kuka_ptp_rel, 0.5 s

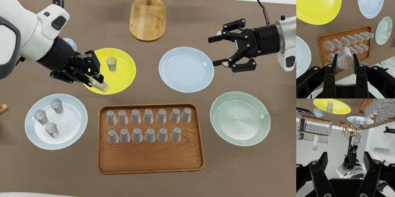R joints 15 8 -15 -124 75 95 37, 497 -152 209, -12 95 -29, -97 -17 -16, 68. L joints -56 -28 27 -149 -26 139 -10, 392 151 193, 4 -55 -83, 2 -83 55, 33. Camera -16 3 850, 49 1 -87, 6 -100 2

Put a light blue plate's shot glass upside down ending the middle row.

R: PTP_REL {A1 0.07, A2 2.98, A3 1.58, A4 -2.38, A5 7.98, A6 -3.15, A7 -0.33}
R: GRIP(67.7)
L: PTP_REL {A1 -11.51, A2 8.39, A3 9.32, A4 5.95, A5 -23.20, A6 1.72, A7 17.40}
L: GRIP(0.4)
